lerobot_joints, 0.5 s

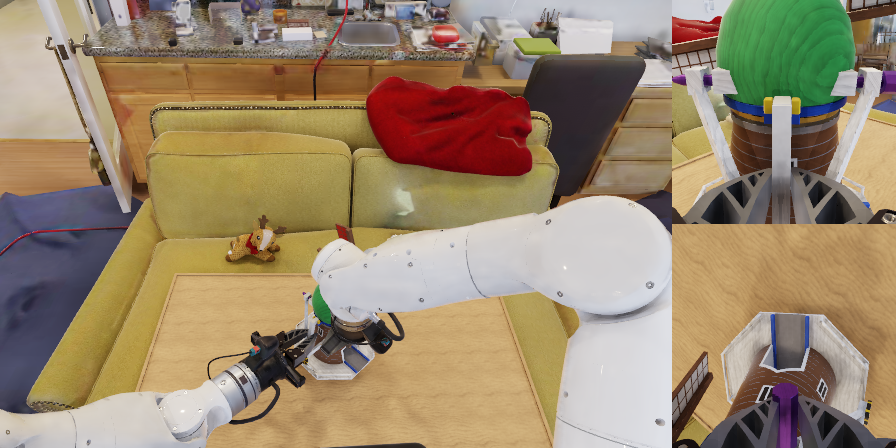R joints 39 -77 -47 -103 -31 -42 32, 460 -51 228, 30 -7 -95, -64 72 -26, 12. L joints 22 -36 29 -98 -66 -35 9, 492 34 173, 66 -74 -15, -75 -67 1, 9. Camera -36 18 979, 73 -5 -68, -5 -100 2
{"right_j1.pos": 39.2, "right_j2.pos": -77.3, "right_j3.pos": -47.3, "right_j4.pos": -103.3, "right_j5.pos": -30.5, "right_j6.pos": -41.6, "right_j7.pos": 32.0, "right_grip.pos": 14, "left_j1.pos": 22.4, "left_j2.pos": -35.5, "left_j3.pos": 29.4, "left_j4.pos": -98.4, "left_j5.pos": -66.2, "left_j6.pos": -34.9, "left_j7.pos": 8.6, "left_grip.pos": 10}

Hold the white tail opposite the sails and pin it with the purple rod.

{"right_j1.pos": 38.6, "right_j2.pos": -77.9, "right_j3.pos": -47.0, "right_j4.pos": -101.8, "right_j5.pos": -30.5, "right_j6.pos": -42.5, "right_j7.pos": 31.4, "right_grip.pos": 30, "left_j1.pos": 22.4, "left_j2.pos": -35.5, "left_j3.pos": 29.4, "left_j4.pos": -98.4, "left_j5.pos": -66.3, "left_j6.pos": -34.9, "left_j7.pos": 8.6, "left_grip.pos": 25}
